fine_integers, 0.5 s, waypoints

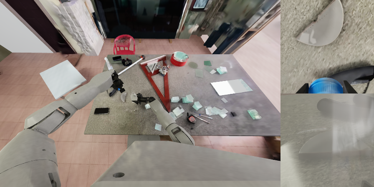R 535 134 70, 23 95 -23, 97 -24 -2, 62. L 579 271 206, 0 0 -100, -62 78 0, 32. Base. Camera 161 61 884, 47 0 -88, 0 -100 0
53457,13441,7015,-15813,-12207,-12309,6187,57888,27057,20612,-10302,29663,2,3157,0,0,0

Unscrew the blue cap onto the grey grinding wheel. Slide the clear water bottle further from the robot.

54741,13253,6964,-15662,-12128,-12597,5032,58646,26818,13905,-5100,30925,-80,1500,-15,-48,-7
